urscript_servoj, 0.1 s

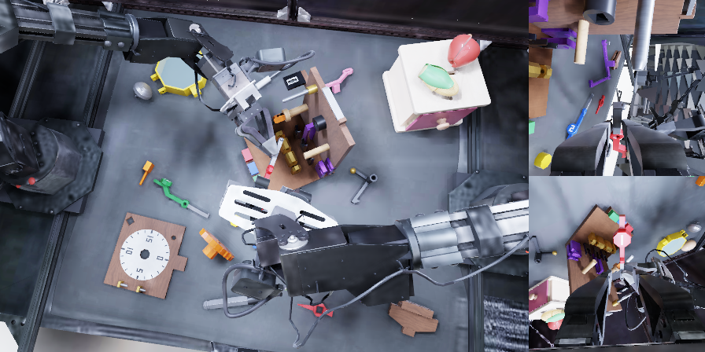R joints 17 16 -11 -30 83 -55, -27 -11 203, 46 17 -87, 18 94 28, 26. L joints 32 15 24 -84 62 33, 50 1 160, -62 -70 -35, -22 -27 94, 7. Camera -128 -18 718, 23 4 -97, 13 -99 -1
servoj([0.3002, 0.2821, -0.1950, -0.5217, 1.4499, -0.9561]) # right
rq_move(158) # right
servoj([0.5502, 0.2704, 0.4162, -1.4643, 1.0883, 0.5815]) # left
rq_move(227) # left

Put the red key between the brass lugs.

rq_move(159) # right
servoj([0.5399, 0.2660, 0.4032, -1.4816, 1.0841, 0.5899]) # left
rq_move(255) # left
